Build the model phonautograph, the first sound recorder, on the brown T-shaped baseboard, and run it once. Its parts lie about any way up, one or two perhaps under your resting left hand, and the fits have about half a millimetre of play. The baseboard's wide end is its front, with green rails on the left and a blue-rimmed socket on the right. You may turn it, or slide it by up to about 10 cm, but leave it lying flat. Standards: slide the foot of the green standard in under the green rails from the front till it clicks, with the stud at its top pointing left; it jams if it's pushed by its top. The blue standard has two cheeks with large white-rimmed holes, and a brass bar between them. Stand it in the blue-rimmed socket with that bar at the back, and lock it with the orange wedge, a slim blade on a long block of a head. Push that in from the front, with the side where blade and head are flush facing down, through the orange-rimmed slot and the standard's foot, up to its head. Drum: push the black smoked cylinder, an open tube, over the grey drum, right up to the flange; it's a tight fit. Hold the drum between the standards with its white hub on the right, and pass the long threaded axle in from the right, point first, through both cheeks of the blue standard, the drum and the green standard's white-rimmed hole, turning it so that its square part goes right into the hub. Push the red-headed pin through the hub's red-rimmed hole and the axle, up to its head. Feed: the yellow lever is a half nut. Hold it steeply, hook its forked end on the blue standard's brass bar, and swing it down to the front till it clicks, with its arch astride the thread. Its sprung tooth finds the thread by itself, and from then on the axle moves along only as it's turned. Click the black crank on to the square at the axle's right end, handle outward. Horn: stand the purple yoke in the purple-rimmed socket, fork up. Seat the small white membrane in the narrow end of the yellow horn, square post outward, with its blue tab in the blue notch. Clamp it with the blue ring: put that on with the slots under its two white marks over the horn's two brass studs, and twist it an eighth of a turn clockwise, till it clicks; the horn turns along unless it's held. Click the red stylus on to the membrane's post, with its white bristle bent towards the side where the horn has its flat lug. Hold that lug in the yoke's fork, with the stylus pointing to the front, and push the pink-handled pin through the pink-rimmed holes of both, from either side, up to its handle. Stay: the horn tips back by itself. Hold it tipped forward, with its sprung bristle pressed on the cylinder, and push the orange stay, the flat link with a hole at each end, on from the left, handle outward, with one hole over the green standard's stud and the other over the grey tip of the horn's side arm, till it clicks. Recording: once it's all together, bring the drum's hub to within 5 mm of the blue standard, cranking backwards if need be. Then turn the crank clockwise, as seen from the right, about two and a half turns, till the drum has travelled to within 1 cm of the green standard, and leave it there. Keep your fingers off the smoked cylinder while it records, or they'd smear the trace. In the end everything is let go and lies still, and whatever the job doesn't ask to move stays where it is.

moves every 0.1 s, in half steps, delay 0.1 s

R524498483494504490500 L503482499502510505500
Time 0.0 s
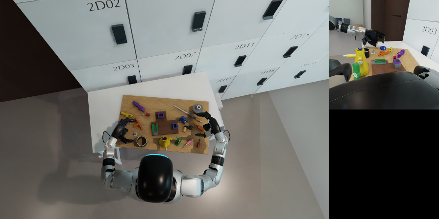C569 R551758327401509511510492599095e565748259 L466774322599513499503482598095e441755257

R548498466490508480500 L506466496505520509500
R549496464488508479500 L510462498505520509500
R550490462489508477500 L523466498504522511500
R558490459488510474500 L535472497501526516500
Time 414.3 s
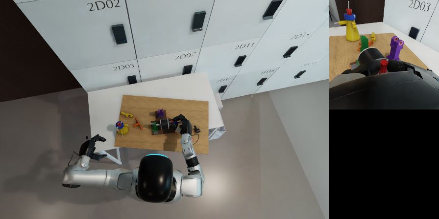C569 R519770334414530542540489591010e548758260 L431761296581556515484496599066e422699259

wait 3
R501506498
R502510496496500498494
R504514497
R504518495494502499494
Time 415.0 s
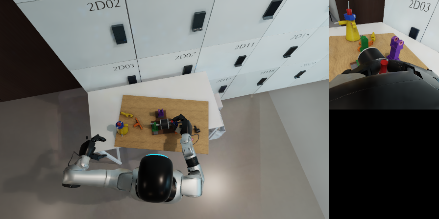C569 R519770334414530542540489591010e548758260 L431761296581556515484496599066e422699259

R504518495
R504518495
R504518495
R504518495
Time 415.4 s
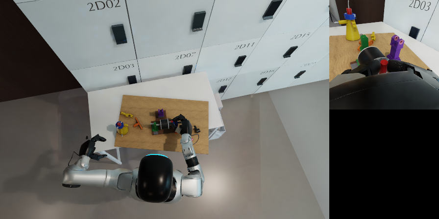C569 R519771334414530542540489591010e548758260 L431761296581556515484496599066e422699259

R504518495
R504518495
R504518495
R504516495495502497494
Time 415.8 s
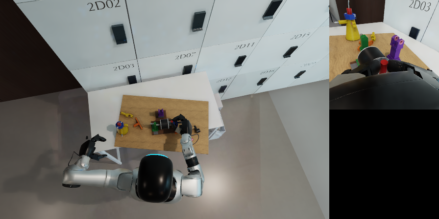C569 R519771334414529542540489591010e548758259 L431761296581556515484496599066e422699259

R505516494495502497494
R505516494495502497494
R504516495495502497494
R504516495495502497494
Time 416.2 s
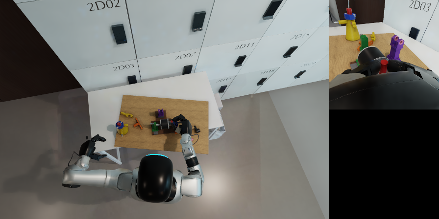C569 R519771334414529542540488591010e548758259 L431761296581556515484496599066e422699259

R504516495494502499494
R504514495494502499494
R504514495494502499494
R502508496496500498494
R500500500500500500494
R500500500500500500519
R500500500500500500519
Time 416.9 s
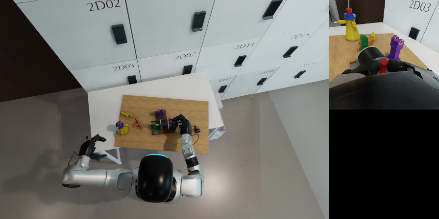C569 R519771334414529542540488591010e548758259 L431761296581556515484496599066e422699259

R500502500500500500516
R497494501504498502511
R496492503504498500508
R496490503504498500507
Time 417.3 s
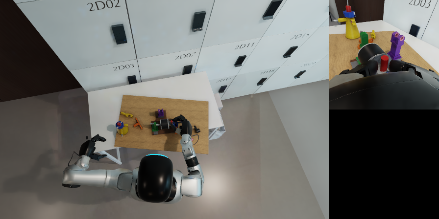C569 R520773334414530542541490591018e548758259 L431761296581556515484496599066e422699259

R496492503504498500506
R498492504502500501506
R499492502502500501505
R500496500500500500505
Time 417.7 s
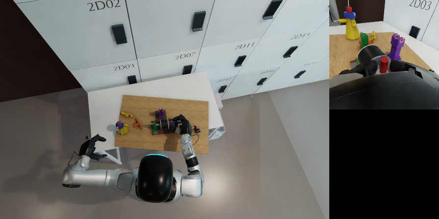C569 R519772334414529542540489591019e548758259 L431761296581556515484496599066e422699259

R500498500500500500505
R502500501500500500505
R502502501500500500505
R502500501500500500505
R520494492500500500505 L496490518498516499500
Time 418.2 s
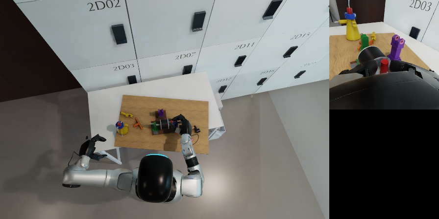C569 R519771334414529541540489591019e548758259 L431761296581556515484496599066e422699259

R537488483500500500505 L492478534498530499500
R558482473496500498505 L494478539493538501500
R564478469495498497505 L501486530488538505500
R570478465491498496505 L503498517485532508500
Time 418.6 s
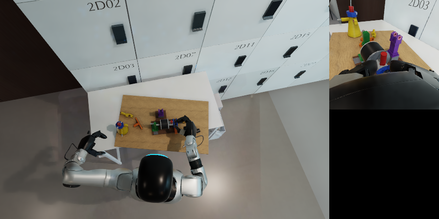C569 R527770331415532541539488591019e552757256 L431759300582557497503501600066e421700260

R570478465491496496505 L501504512486526511500
R573480464491498496505 L502508505485524513500
R547486476494498499505 L502504505491514509500
R551484478495500497505 L499504506491514509500
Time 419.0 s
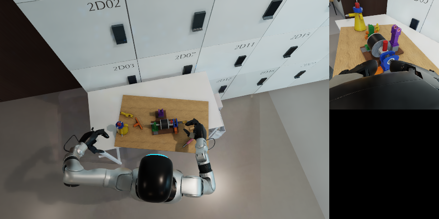C569 R539767325415538537537492593019e561753251 L431760301577560478518512598066e421702261

R560484474491498496505 L500506504490516511500
R578482464490498493505 L499508506487518514500
R553484477495498497505 L499506506490512511500
R555480478495500496505 L496506507492512512500
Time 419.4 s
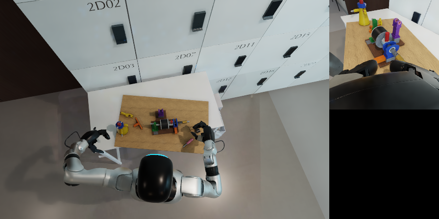C569 R548765320416543533535495594019e566749247 L431762300571562466526521594066e421703262

R564482473493500496505 L496508507491514513500
R581480466490500493505 L496510507488516516500
R560482478495500496505 L496506507492510512500
R560482478495500496505 L494504508493510514495
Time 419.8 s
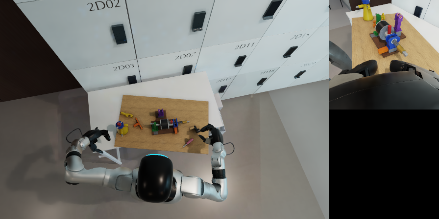C569 R558763316417548529533499594019e570744243 L431764299563564456532531590066e421704263

R569482473494500495505 L491506509491512518495
R585478468491500491505 L490508511489514522500
R560482478495502496505 L493504510493510514500
R560480478495500496505 L491504513493510519494
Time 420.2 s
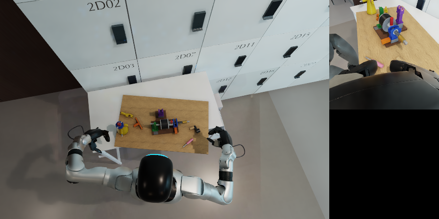C569 R568761311419553525531502595019e573739241 L429766299553566447534541585066e421705264

R569478473494500495505 L487506518490514524494
R566480474494502495505 L487506518493512523495
R560480478497502496505 L483506521493512528492
R555480478497500496505 L474506525494512535493
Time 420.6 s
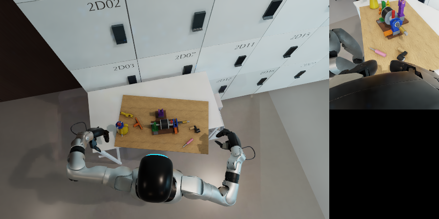C569 R578759307420556521530506595019e576735240 L427768300540568438534551579061e421707266

R544484484497502496505 L473506538496512540490
R527488491501504498505 L470504543499512544493
R513490495503504499505 L468498551504510546490
R512490497503504499505 L468494556508508546493
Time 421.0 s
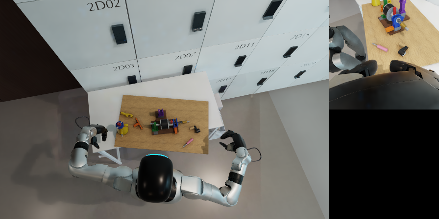C569 R582757305421558520529507595019e576733239 L422770304519571432527562573051e421710270

R510492498503504499505 L471490564513506546490
R510492498503504499505 L478488572518506545492
R507494499502502501505 L482482578524506543492
R506494501500502500505 L485480580529504541495
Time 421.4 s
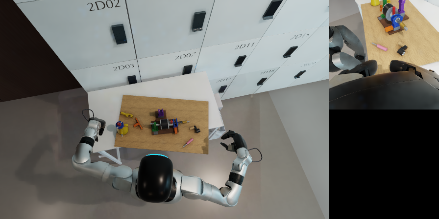C569 R583757304421558521530507595019e576733239 L418770314496577436514564576042e423713275

R504496502500500500505 L494476584533504538500
R502498501500500500505 L502474588538504536500
R500500500500500500505 L510470589542504532500
R500500500500500500505 L518470591545504526500
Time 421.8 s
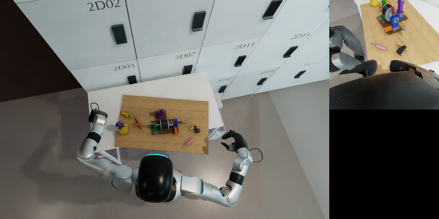C569 R584756304421558521530506595019e577732239 L417769326477583449503553585039e426716281

R498500499500500500505 L529468592549506522500e524530529
R498500499500500500505 L536468591551506518500e525532530
R498500499500500500505 L542468587554504513500
R500502500500500500505 L552468585556504509500
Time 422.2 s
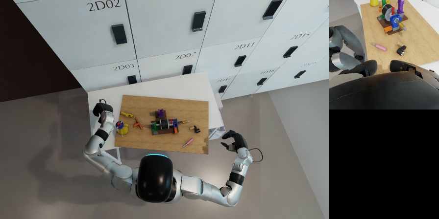C569 R584756305421558521530506595019e577732239 L422768339465589470501533595039e430722286

R500502500500500500505 L541472562539506506500
R500502500500500500505 L543478552537506502500
R500502500500500500505 L557490552537508498500
R500502500500500500505 L563494549536508495500
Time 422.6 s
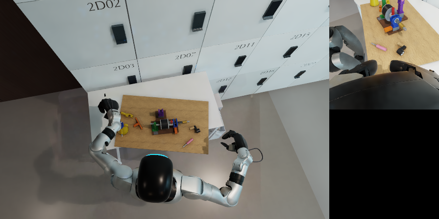C569 R584756305421558521530506595019e577732239 L429768347462592489503513599039e434726289

R500500500500500500505 L558502537528508493500
R500502500500500500505 L554506531524506492500
R500500500500500500505 L561516525519510489500
R500500500500500500505 L552514521516508490500
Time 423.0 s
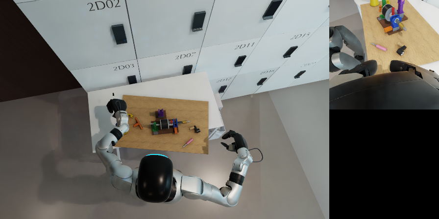C569 R584756305421558521530506595019e577732239 L439773351465594501508501600039e440732292

R500500500500500500505 L548516517512506490500
R500500500500500500505 L548516512508506488500
R500500500500500500505 L535506510507504490500
R500500500500500500505 L531504509505504489500
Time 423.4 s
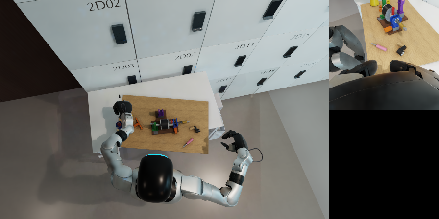C569 R584756304421558521530506595019e576732239 L446779352470595504511499599039e444736292

R500500500500500500505 L533504510505506489500
R500500500500500500505 L536506509503506488500
R500500500500500500505 L529500510504506491500
R500500500500500500505 L526496511504504493500
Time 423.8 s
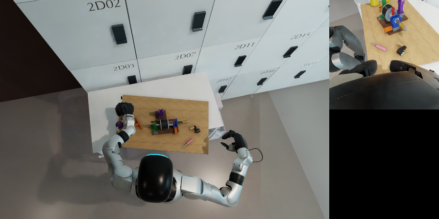C569 R584756304421558521530506595019e576732239 L449782351474596504512499599039e445738292

R500500500500500500505 L526496511504504493500
R500500500500500500505 L529496510504504493500
R500500500500500500505 L527496509505506494500
R500500500500500500505 L527498509504506493500
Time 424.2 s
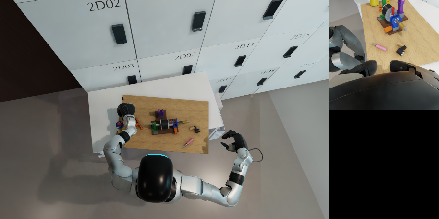C569 R584756304421558521530506595019e576732239 L450784350476597503513500599039e446739291

R500500500500500500505 L526496511504504493500
R500500500500500500505 L523492511505504494500
R500500500500500500505 L518488513507504495500
R500500500500500500505 L516484512506504496500
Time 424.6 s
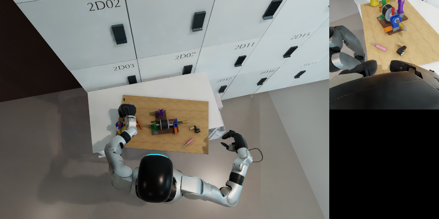C569 R584756304421558521530506595019e576732239 L452786350477597502514501599039e447740291

R500500500500500500505 L516484512506502496500
R500500500500500500505 L516484512506502496500
R500500500500500500505 L516484512506504496500
R500500500500500500505 L514484512505504498500
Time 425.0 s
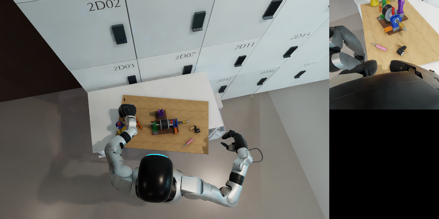C569 R584756304421558521530506595019e576732239 L452786350478598503514500599039e447740291

R500500500500500500505 L511488510
R500500500500500500505 L504492506
R500500500500500500505 L501496503
R500500500500500500505
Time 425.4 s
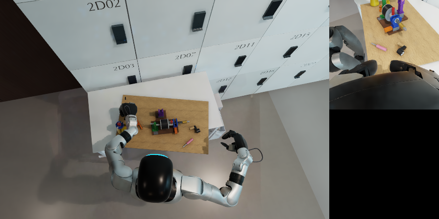C569 R584756304421558521530506595019e576732239 L454784351479598505515498599039e448740292

R500500500500500500505
R500500500500500500505
R500500500500500500505
R500500500500500500505 L497512501
R500500500500500500505 L495522502
R500500500500500500505 L491528500
R500500500500500500505 L491524496
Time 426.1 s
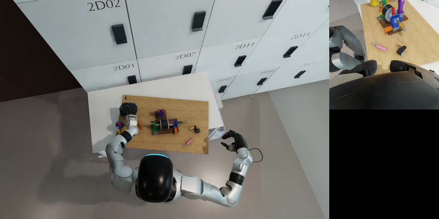C569 R584756304421558521530506595019e576732239 L454785352478597507516497599039e449740292

R500500500500500500505 L493522496496496498500
R500500500500500500505 L495522496
R500500500500500500505 L495526496
R500500500500500500505 L493524496
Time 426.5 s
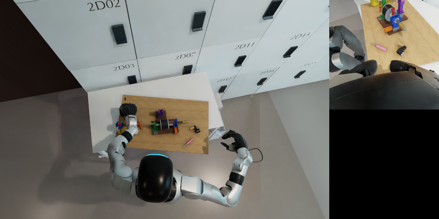C569 R584756304421558521530506595019e576732239 L453788353479598506515497599039e450741292

R500500500500500500505 L494526495
R500500500500500500505 L492520494
R500500500500500500505 L496514494
R500500500500500500505 L499512493
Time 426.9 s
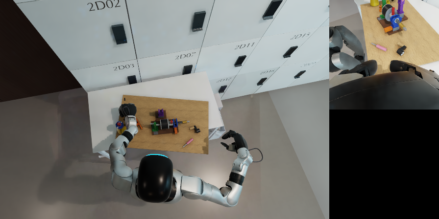C569 R584756304421558521530506595019e576732239 L452790353479598506514497599039e452742292

R500500500500500500505 L499510493
R500500500500500500505 L499510493
R500500500500500500505 L499510493
R500500500500500500505 L500508496
